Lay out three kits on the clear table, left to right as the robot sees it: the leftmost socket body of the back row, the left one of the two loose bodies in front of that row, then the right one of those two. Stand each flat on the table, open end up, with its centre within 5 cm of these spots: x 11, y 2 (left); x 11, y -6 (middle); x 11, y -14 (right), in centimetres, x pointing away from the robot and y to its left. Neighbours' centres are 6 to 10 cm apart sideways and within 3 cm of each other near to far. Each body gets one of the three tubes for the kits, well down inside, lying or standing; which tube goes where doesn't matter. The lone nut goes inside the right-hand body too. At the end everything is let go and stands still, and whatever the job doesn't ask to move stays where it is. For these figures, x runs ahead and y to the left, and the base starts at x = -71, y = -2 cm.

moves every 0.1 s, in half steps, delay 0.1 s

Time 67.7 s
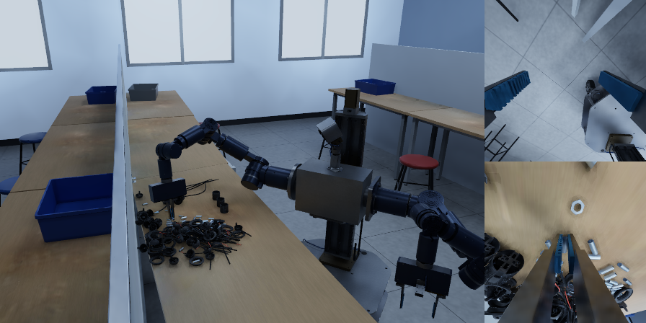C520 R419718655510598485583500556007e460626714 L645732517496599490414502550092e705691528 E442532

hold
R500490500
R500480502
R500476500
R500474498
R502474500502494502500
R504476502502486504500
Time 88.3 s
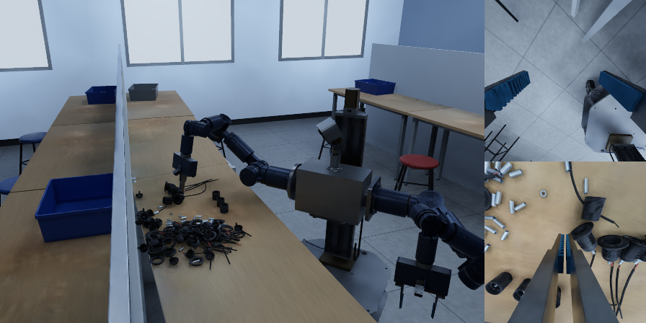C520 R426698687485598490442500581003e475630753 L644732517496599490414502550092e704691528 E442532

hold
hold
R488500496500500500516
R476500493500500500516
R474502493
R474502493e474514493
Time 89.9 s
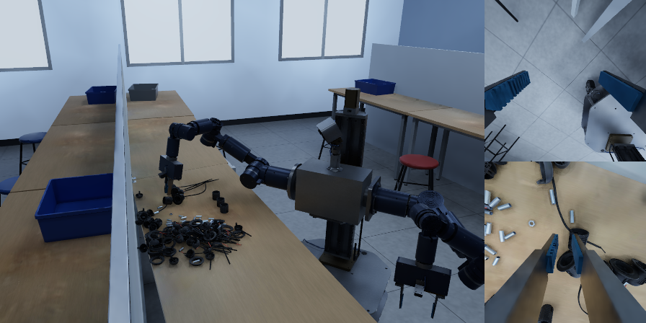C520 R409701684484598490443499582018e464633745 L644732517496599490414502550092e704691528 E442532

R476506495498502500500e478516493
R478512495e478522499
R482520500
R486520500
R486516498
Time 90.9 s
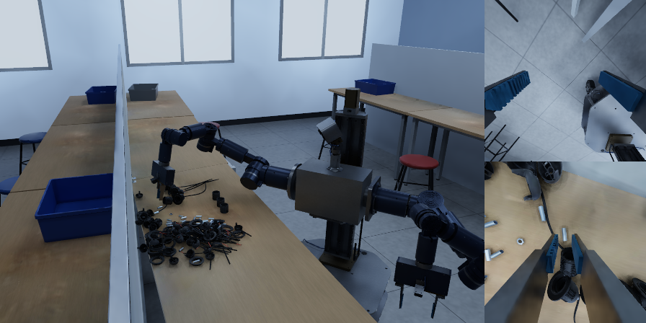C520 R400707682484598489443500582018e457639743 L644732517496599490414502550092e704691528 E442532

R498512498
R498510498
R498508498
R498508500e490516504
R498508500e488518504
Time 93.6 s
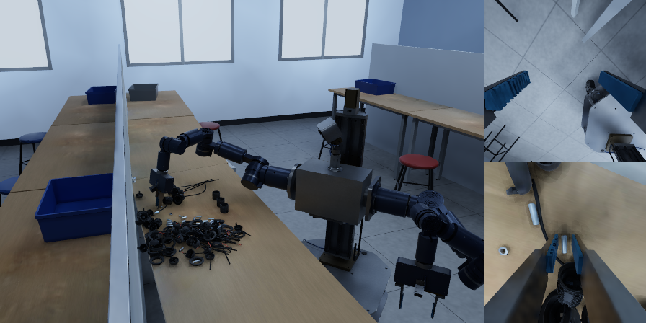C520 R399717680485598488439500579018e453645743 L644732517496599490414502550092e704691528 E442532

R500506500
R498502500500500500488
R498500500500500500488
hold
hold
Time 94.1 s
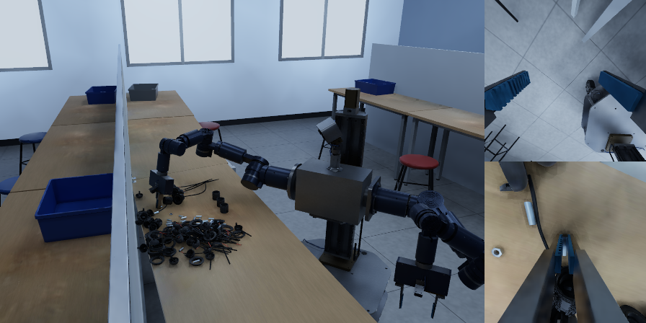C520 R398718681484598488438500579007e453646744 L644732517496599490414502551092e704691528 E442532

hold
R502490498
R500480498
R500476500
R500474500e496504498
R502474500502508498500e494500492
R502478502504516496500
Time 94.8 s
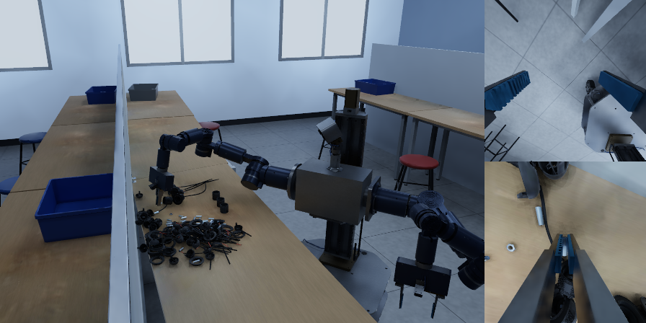C520 R399713680485598489439500579007e453644742 L644732517496599490414502551092e704691528 E442532

R502476502504524494500
R504474502506530492500
R506474502506530494500
R506474500506530494500
R502486500504516496500
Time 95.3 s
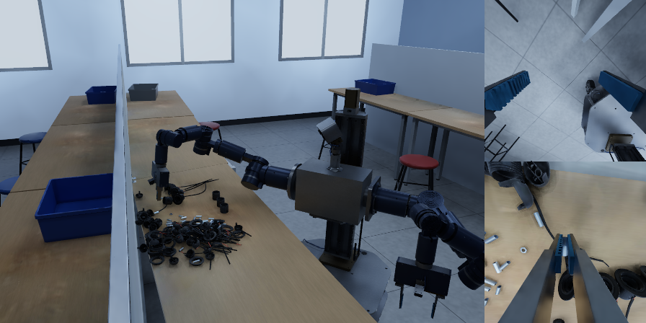C520 R399706681489599497461498592007e452640736 L644732517496599490414502551092e704691528 E442532

hold
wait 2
R502498498e500498498
R508496494502502500500e502494496
R514494488502506502500e504490494
R520492480502508502500e508486492
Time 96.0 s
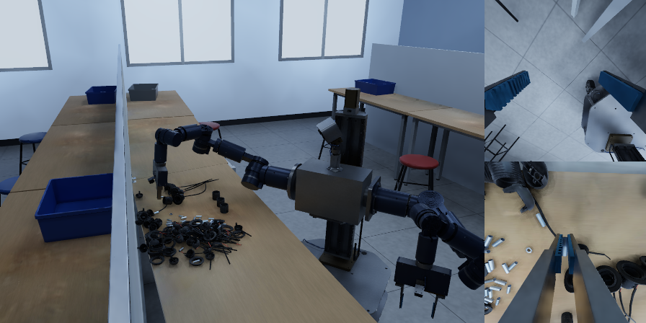C520 R401705680489599500468497595007e453637732 L644732517496599490414502550092e705691528 E442532

R529490477502508502500e508482488
R537490475502510502500e512478486
R541488475504514502500e514476484
R547488477506516502500e516472480
R553488479506518504500e522470481
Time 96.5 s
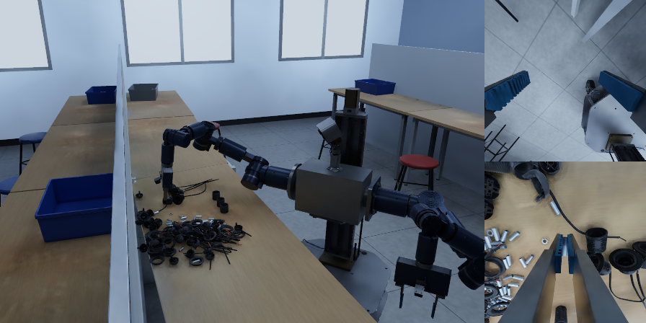C520 R412703673488599505480493598007e457631728 L644732517496599490414502550092e705691528 E442532

R556488485508520504500e526468483
R558492491508522506500e528466481
R560494497508526508500e534464483
R560494503510528508500e536464481
R560494511510530510500e538464481
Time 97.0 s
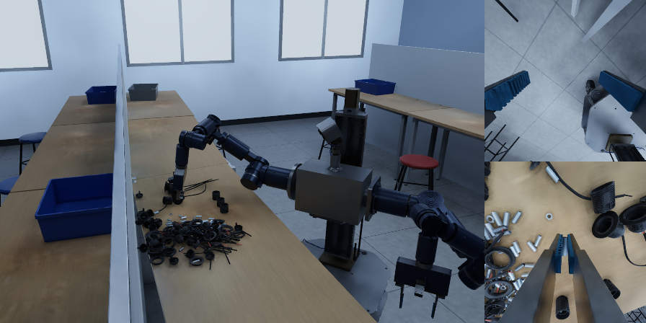C520 R427701672485598515503486599007e464623724 L644732517496599490414502550092e705691528 E442532

R560496521510534512500e542464485
R555498529512536512500e546466485
R553498535512536514500e548468485
R553498541512538516500e550470491
R549498547510538518500e552472493
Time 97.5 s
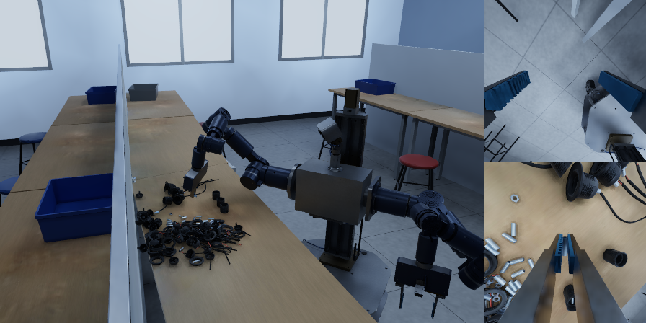C520 R442701679481593531540478589007e476614720 L644732517496599490414502550092e705691528 E442532

R545498551510540520500e552474495
R543498553510540520500e550478493
R541498555510538520500e550480495
R539496555508538520500e550482497
R537496553508536520500e548486497
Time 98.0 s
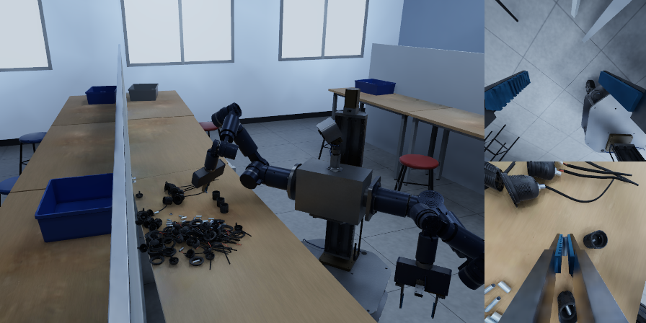C520 R455700694479586547574483564007e489608718 L644732517496599490414502550092e705691528 E442532

R533496551508534520500e542488497
R529496547506530518500e538490499
R525498541504526516500e536492501
R521498533504524514500e530494499
R519498526504518510500e522496499
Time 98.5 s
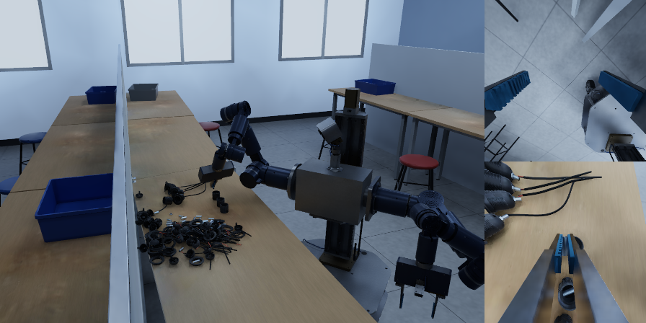C520 R463700707481579558592495538007e500605717 L644732517496599490414502550092e705691528 E442532

R514498518502512508500e516498502
R506498510500508504500e510498502
R502498504e504498500
hold
hold
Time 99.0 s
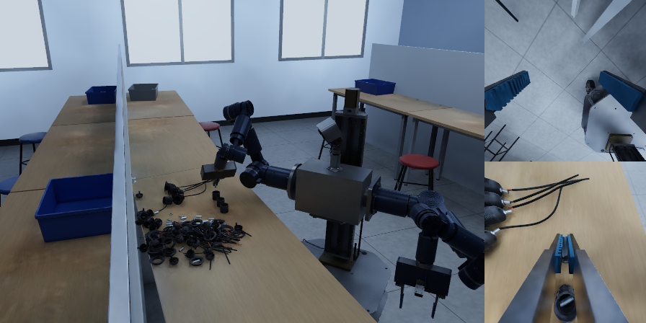C520 R465700710482578560595499530007e503605717 L644732517496599490414502550092e705691528 E442532

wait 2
R502512498
R504524494500498502500
R506526494
R504516496
R500516498
R500520500
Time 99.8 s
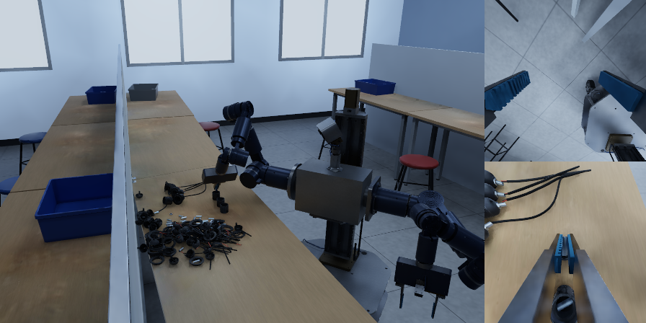C520 R466705709481578560595500530007e503605714 L644732517496599490414502550092e705691528 E442532

R500514500
R500508500
R500504500
R500502500500500500505
R500500500500500500505
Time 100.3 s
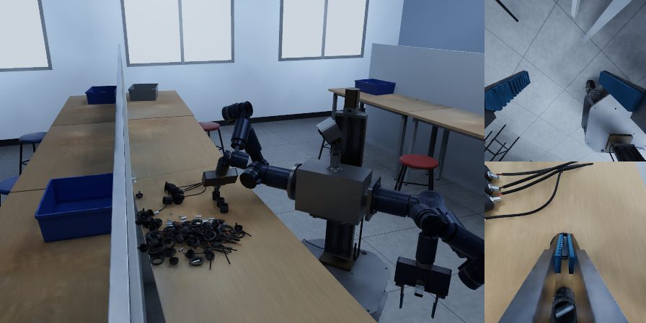C520 R466708709481578560595500530008e502605712 L644732517496599490414502550092e705691528 E442532

hold
hold
hold
hold
R498488500
R500476500
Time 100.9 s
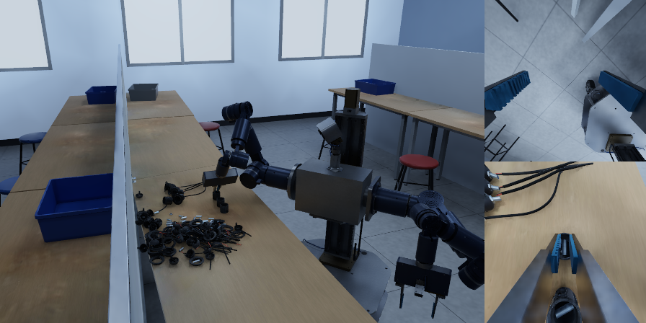C520 R466707709481578560595500530011e502605713 L644732517496599490414502550092e705691528 E442532

R500474500
R498476498494504502510
R496476496486508502510
R494478492478512503500
R492480490472516503500
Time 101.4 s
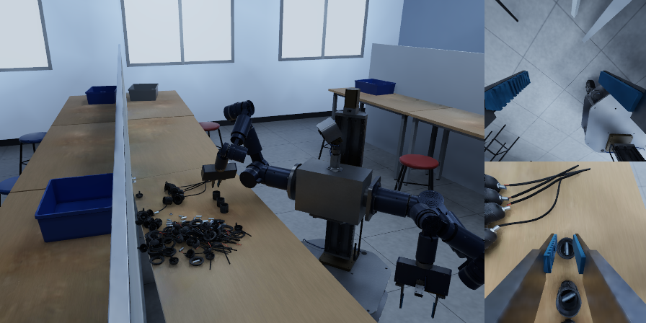C520 R465700708483583553597504525022e504605721 L644732517496599490414502550092e705691528 E442532

R496488496484510502500
hold
hold
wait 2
R494500490498502500500e492500498
R479500463490504502500e474502491
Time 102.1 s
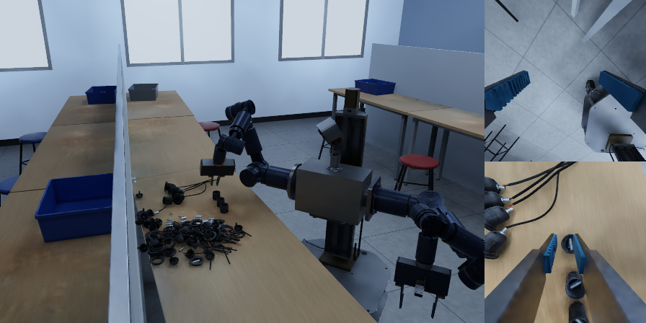C520 R465699707484587547598507520022e504606727 L644732517496599490414502550092e704691528 E442532

R460500433482510504500e450504485
R444502409476518503500e429510474
R430506394470526501500e415518470
R418510390466534499500e405528472
R408516396464542497500e403536474
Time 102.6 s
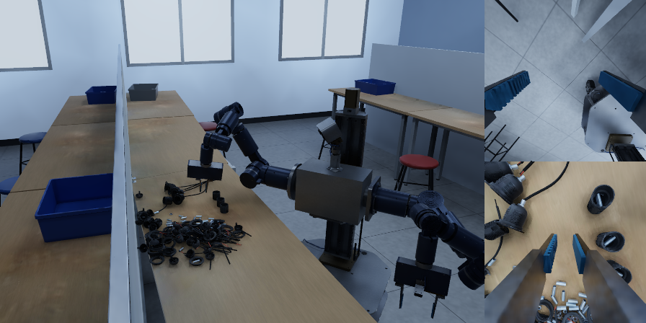C520 R450699685489595529599512500022e488610722 L644732517496599490414502551092e704691528 E442532

R400520414466548495500e407544476
R397524436472552495500e414548480
R401528458476552495500e426548486
R412526478480546496500e442542495
R432522492488536498500e458534497
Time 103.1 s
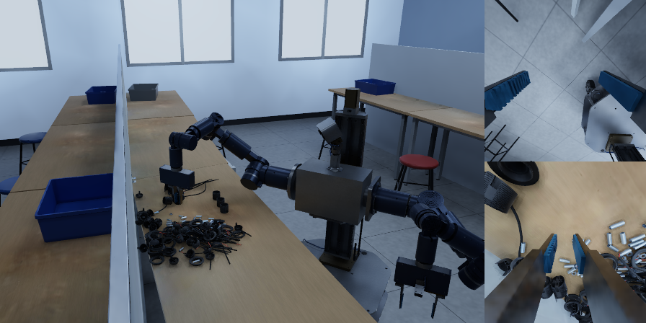C520 R424705666500600504588502452022e466620717 L644732517496599490414502550092e704691528 E442532

R460516499494520498500e476520497
R484506500498506500500e492506500
hold
hold
hold
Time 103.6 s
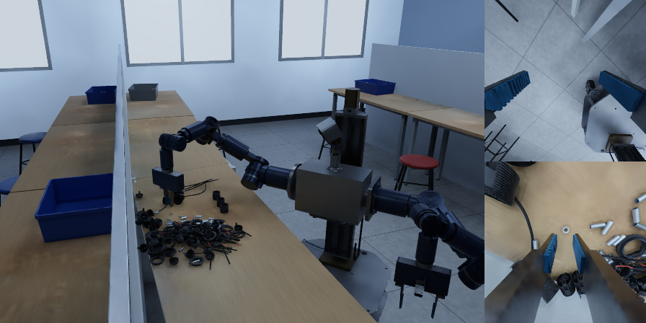C520 R416707665500600499581499441022e461625716 L644732517496599490414502550092e704691528 E442532

hold
R500512500500502498500
R500524498500504498500
R500526498500506500500
R500518498
R500518500
R500524500
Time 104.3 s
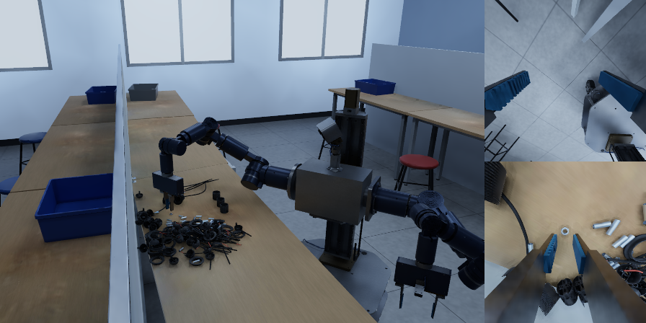C520 R416712664501600499579499439022e460626716 L644732517496599490414502550092e704691528 E442532

R500526500
R500524502
R500518502
R500512500
R500508500
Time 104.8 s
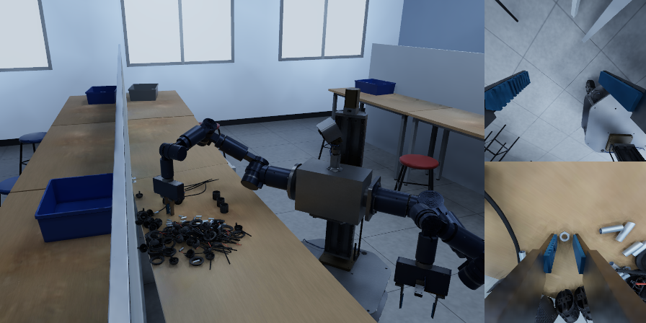C520 R416718664501600499579499439022e458627716 L644732517496599490414502550092e704691528 E442532

R500502500500500500486
R500500500500500500486
hold
hold
hold
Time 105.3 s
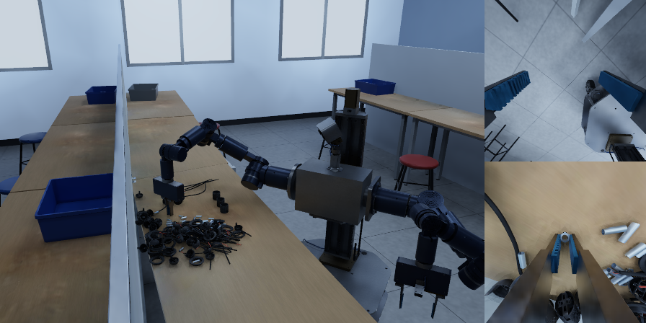C520 R416719664501600499579499439012e458627716 L644732517496599490414502550092e704691528 E442532

R500488500500500500505
R500478500
R500476500
R500474500
R500472500
R500472500
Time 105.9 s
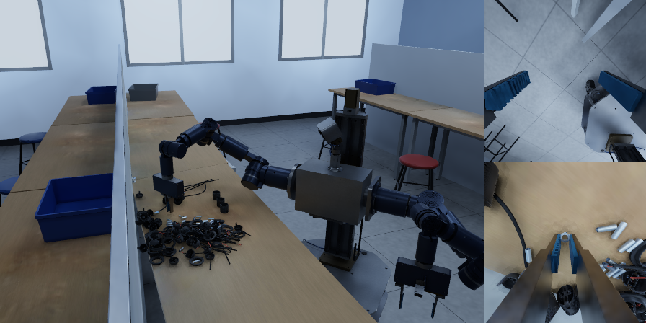C520 R416714665501600500578499438012e459626716 L644732517496599490414502550092e704691528 E442532

R500476500
R500488500
hold
hold
hold
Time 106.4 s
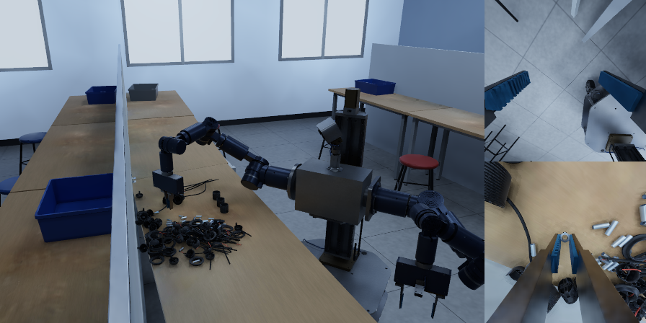C520 R416710665501600500579499438012e460625717 L644732517496599490414502550092e704691528 E442532

R508496502498498498500e502500508
R528488513498496496500e505498528
R551478529498492492500e511498552
R573470544496486490500e516502574
R589466554494480490500e522510593
R599466562494476490500e524520601
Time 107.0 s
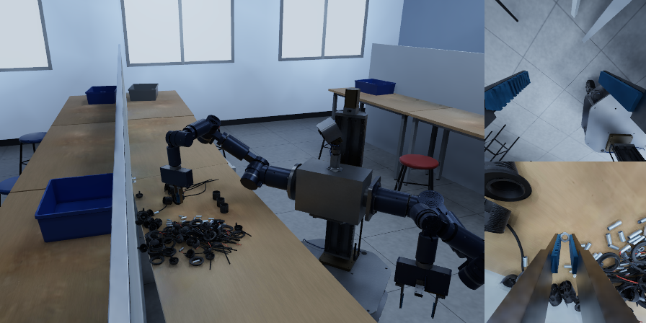C520 R430705672508600497584492446012e463626729 L644732517496599490414502550092e705691528 E442532

R602472573496472492500e523534605
R600480578496468496500e522548603
R592488578496466502500e520558597
R578496576498466508500e516566584
R560506570498468510500e510568570
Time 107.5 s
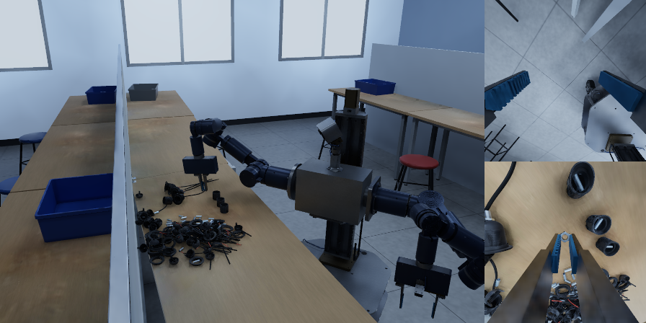C520 R456700693512599499596488473011e469637755 L644732517496599490414502550092e705691528 E442532

R545512561498470512500e507566556
R531514549500476514500e503558540
R519512534500484512500e501544526
R510506518500490508500e500526514
R502502506e500510504
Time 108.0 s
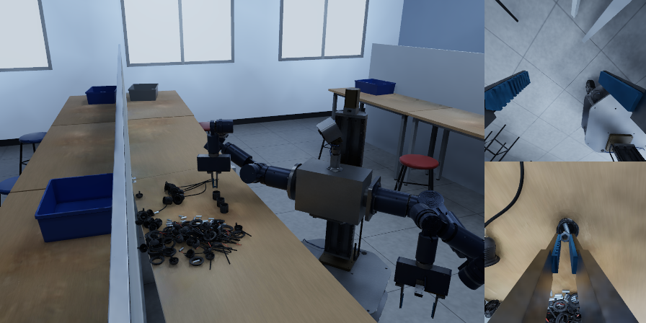C520 R466703707501600500600499495011e470652768 L644732517496599490414502550092e705691528 E442532

hold
hold
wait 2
R500510498498500498500
R498520494
R498524496
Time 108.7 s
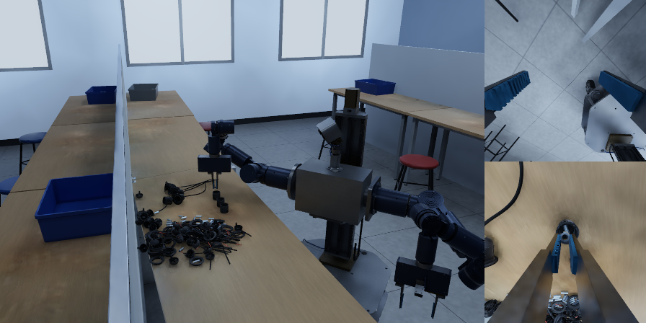C520 R466704707501600499600499497011e469654769 L644732517496599490414502550092e705691528 E442532

R500524498
R500516498
R500508500
R500502500500502500514
R500500500500502500505
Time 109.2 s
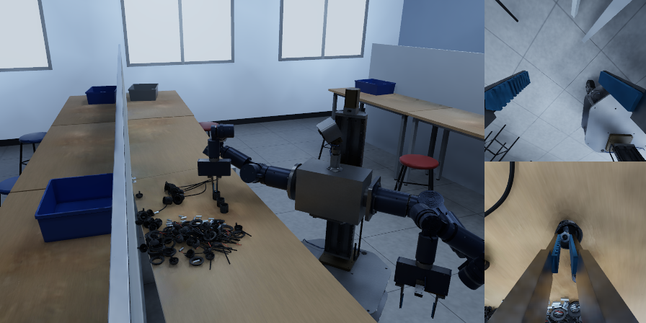C520 R466709707501600499600499496016e467658769 L644732517496599490414502550092e705691528 E442532

R500500500500500500494
hold
hold
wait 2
R500488500
R500476500
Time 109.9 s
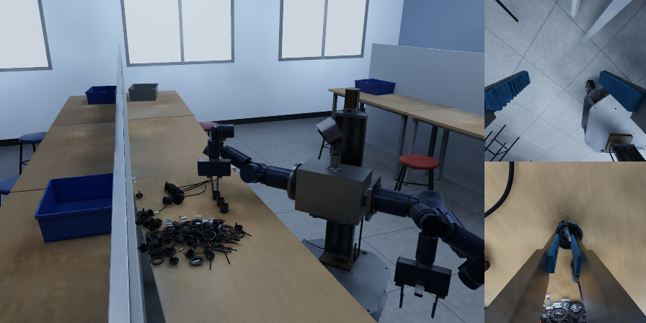C520 R466708707501600499600499496017e468658769 L644732517496599490414502550092e705691528 E442532

R500474500
R500474500500500500540
R500472500500500500540
R500472500500500500525
R502472502
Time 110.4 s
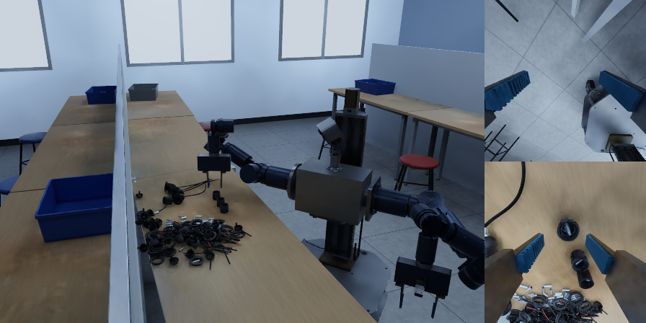C520 R466701706501600499600499495058e470652768 L644732517496599490414502550092e705691528 E442532

R502480500
R500480500
R500474500
R500472500
R500472500
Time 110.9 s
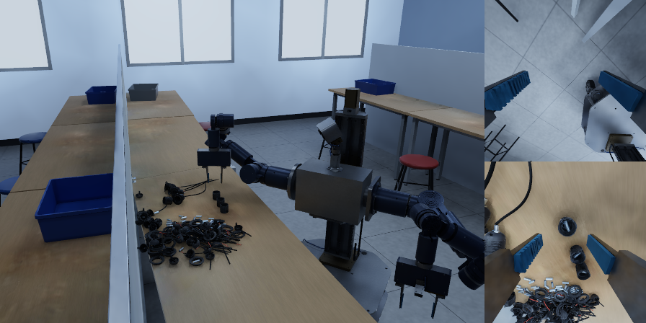C520 R466695706501600499600499495060e473647767 L644732517496599490414502550092e705691528 E442532

R500480500
R500492500
hold
hold
hold
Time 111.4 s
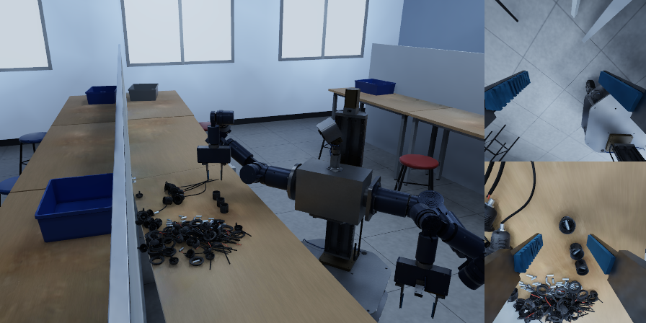C520 R466692706501600499600499495060e474644767 L644732517496599490414502550092e705691528 E442532

hold
hold
hold
hold
hold
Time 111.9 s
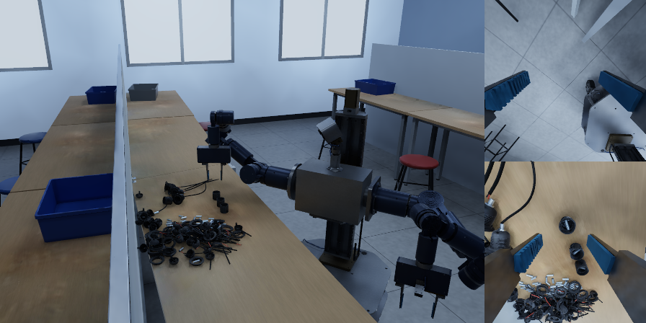C520 R466692706501600499600499495060e474644767 L644732517496599490414502550092e705691528 E442532

hold
hold
hold
hold
hold
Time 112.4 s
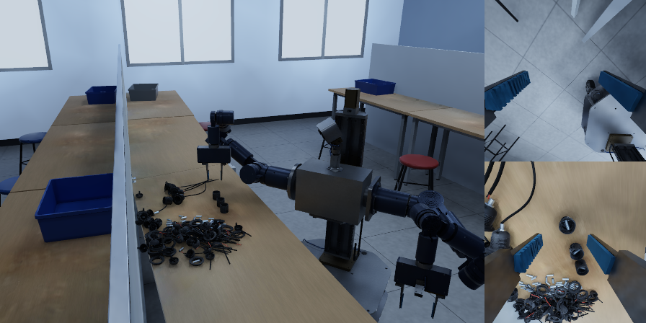C520 R466692706501600499600499495060e474644767 L644732517496599490414502550092e705691528 E442532

done
